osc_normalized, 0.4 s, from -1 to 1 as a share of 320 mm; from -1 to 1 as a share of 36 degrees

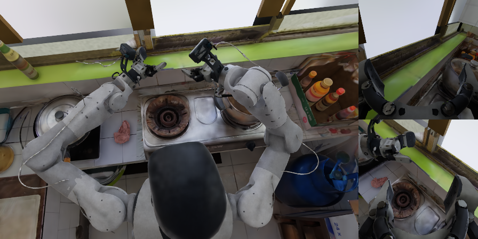R 475 -39 555, 63 69 -34, 76 -65 9, 84. L 581 97 463, 71 -70 12, -71 -68 21, 125. Camera -8 -5 1207, 38 1 -93, -1 -100 -2

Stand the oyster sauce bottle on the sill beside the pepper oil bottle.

[0.000, 0.000, 0.000, 0.000, 0.000, 0.000, -0.34, -0.228, -0.373, -0.132, 0.187, -0.066, -0.178, -1.00]
